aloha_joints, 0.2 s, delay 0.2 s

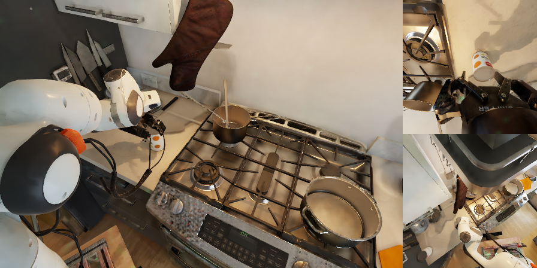R joints 19 3 28 -125 -17 145 30, 434 439 132, 28 14 -95, -47 88 -1, 85. Camera 214 -251 788, 40 59 -70, 82 -57 -1
[0.326, 0.051, 0.494, -2.188, -0.289, 2.538, 0.528, 0.96]

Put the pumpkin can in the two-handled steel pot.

[0.340, 0.112, 0.494, -2.113, -0.333, 2.535, 0.575, 0.96]
